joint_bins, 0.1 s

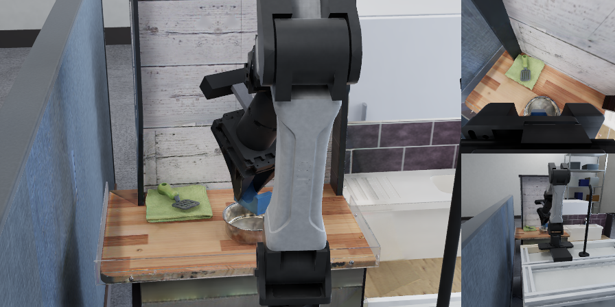R joints -4 79 45 -26 -19 -28, 295 17 71, 49 29 -82, 50 -87 -1, 27. Camera -683 144 582, 91 -9 -41, -10 -99 0

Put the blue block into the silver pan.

128 135 126 135 128 128 0
